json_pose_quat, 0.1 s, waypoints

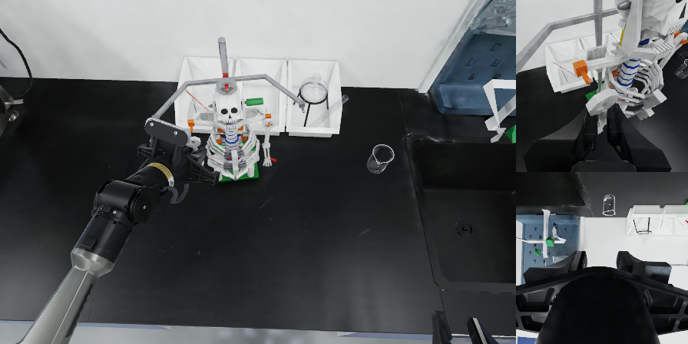R 217 -316 276, 90 -10 -42, 9 100 -3, 33. L 523 128 257, 77 -29 -57, -36 -93 0, 8. Camera 170 -13 839, 47 2 -88, 4 -100 0
{"right": {"position": [0.217, -0.316, 0.276], "rotation": [0.537, 0.031, 0.842, -0.037], "gripper": 0.033}, "left": {"position": [0.523, 0.128, 0.257], "rotation": [0.084, 0.872, -0.160, 0.456], "gripper": 0.008}}

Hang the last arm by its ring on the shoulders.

{"right": {"position": [0.217, -0.324, 0.268], "rotation": [0.505, 0.051, 0.860, -0.044], "gripper": 0.034}, "left": {"rotation": [0.084, 0.871, -0.161, 0.457], "gripper": 0.000}}
